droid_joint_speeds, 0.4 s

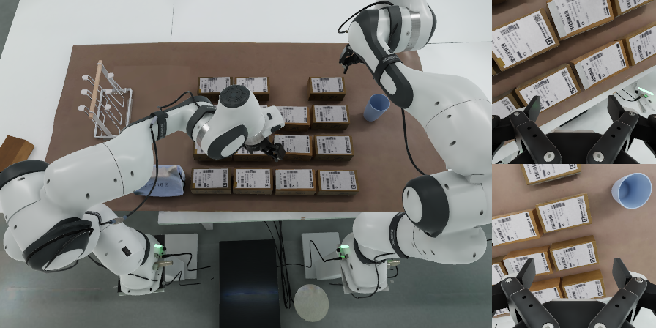R joints -11 -14 15 -109 2 97 20, 489 -348 317, -1 0 -100, -25 -97 0, 88. L joints -48 -15 -14 -129 -14 127 -26, 255 -44 212, -3 -25 -97, -41 -88 24, 88. Camera -140 10 1135, 37 1 -93, -1 -100 -1

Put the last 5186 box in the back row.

[0.00, 0.00, 0.00, 0.00, 0.00, 0.00, 0.00, 0.00, 0.09, -0.26, 0.08, -0.23, -0.05, -0.08, -0.17, 0.00]
